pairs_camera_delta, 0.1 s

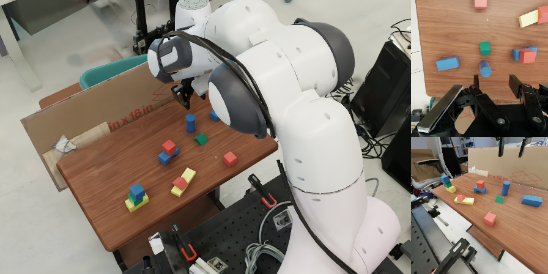R -31 -104 1288, -1 58 81, -77 52 -38, 54. Camera 1146, 0 -59 -81

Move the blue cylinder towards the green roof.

position x=+3 y=+5 z=-2 rotation rx=-0.4 ry=+0.4 rz=-0.3 grip=+1
